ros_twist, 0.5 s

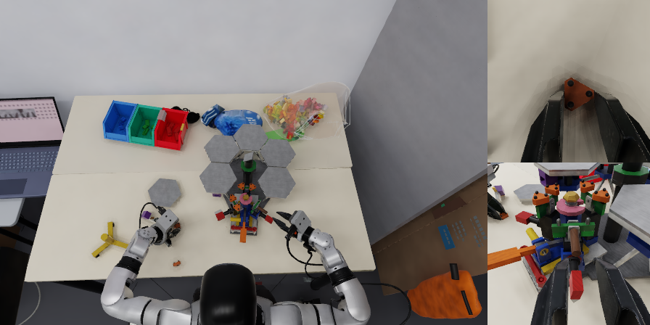R 296 -144 149, 59 76 -28, 79 -61 1, 19. L 303 202 11, 45 -45 -77, -71 -70 0, 22. Camera -16 -21 1102, 47 -2 -88, -1 -100 1

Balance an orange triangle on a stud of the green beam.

right_twist: {linear: {x: 0.000, y: 0.000, z: 0.000}, angular: {x: 0.00, y: 0.00, z: 0.00}}
right_gripper: {position: 0.019}
left_twist: {linear: {x: 0.000, y: 0.001, z: 0.000}, angular: {x: 0.01, y: -0.01, z: 0.00}}
left_gripper: {position: 0.000}
